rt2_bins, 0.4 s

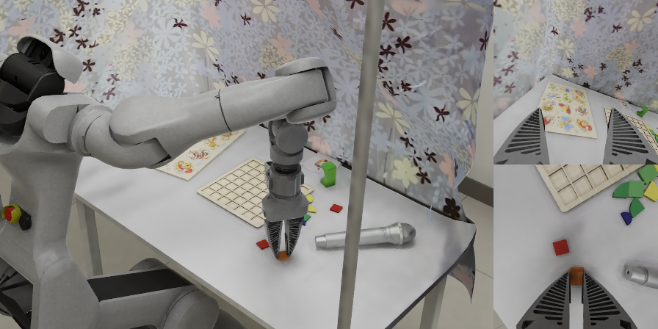R 402 -239 21, -1 0 -100, 86 -51 -1, 22. L 360 267 171, 93 2 -36, 14 -94 31, 119. Camera -683 -1147 1235, 60 57 -57, 69 -73 0

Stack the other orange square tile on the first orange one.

0 128 128 128 128 128 128 224 128 128 128 128 128 128 2
